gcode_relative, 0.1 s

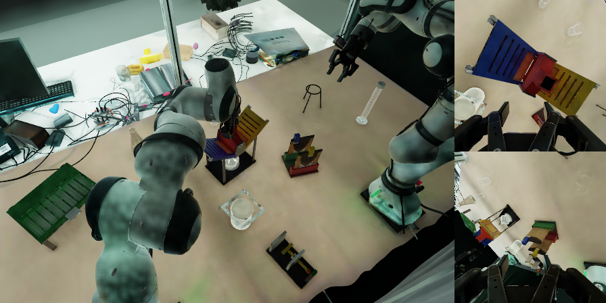R 473 -538 339, -19 70 -68, -50 -67 -55, 62. L 435 4 325, 6 -23 -97, 65 -73 21, 63. Camera -189 381 1154, 52 -29 -80, -49 -87 0

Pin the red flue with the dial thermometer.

T1 G91 G1 X-3.2 Y-14.1 Z-1.2 A-0.8 B1.6 C-0.8 S62.4
T2 G91 G1 X-3.3 Y1.9 Z0.5 A-1.5 B0.9 C2.0 S62.2
